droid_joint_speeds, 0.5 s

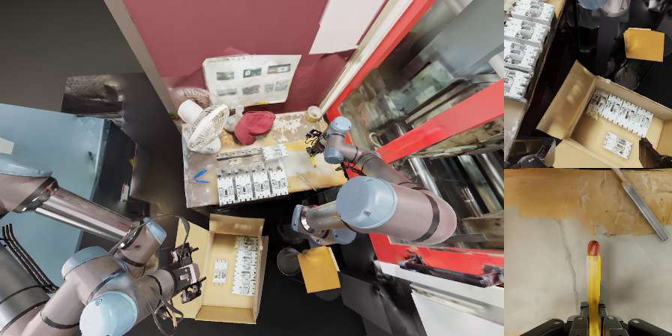R joints 64 -89 132 -133 -90 -24, 411 -500 50, 0 0 -100, 2 100 0, 12. L joints -42 -135 127 -96 -73 130, -8 131 292, 6 -35 -93, -98 -18 0, 88. Camera 76 -3 974, 31 -14 -94, -17 -98 8

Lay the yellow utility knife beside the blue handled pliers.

[0.63, -0.33, -0.33, 0.67, 0.00, 0.03, 1.00, 0.00, 0.00, 0.00, 0.00, 0.00, 0.00, 0.00]
